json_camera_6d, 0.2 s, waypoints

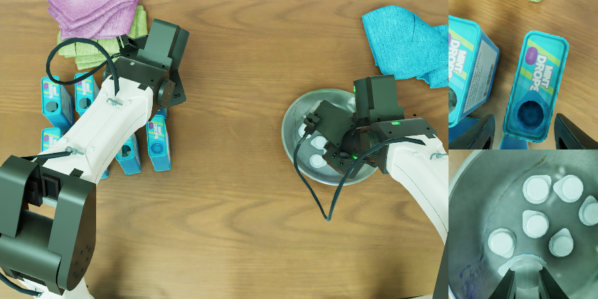R 207 -4 898, -18 4 98, 60 -78 14, 16. L -134 -105 888, -15 -9 98, 95 -30 12, 43. Camera 915, 2 -33 -94
{"right": {"position": [0.207, -0.004, 0.898], "rotation": [-0.776, -0.620, -0.121, 0.604, -0.784, 0.142], "gripper": 0.016}, "left": {"position": [-0.134, -0.105, 0.888], "rotation": [-0.283, -0.950, -0.131, 0.947, -0.298, 0.116], "gripper": 0.043}}

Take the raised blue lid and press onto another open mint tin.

{"right": {"position": [0.162, -0.007, 0.855], "rotation": [-0.581, -0.674, -0.457, 0.667, -0.715, 0.208], "gripper": 0.000}, "left": {"position": [-0.120, -0.100, 0.839], "rotation": [-0.502, -0.846, -0.180, 0.857, -0.457, -0.239], "gripper": 0.043}}
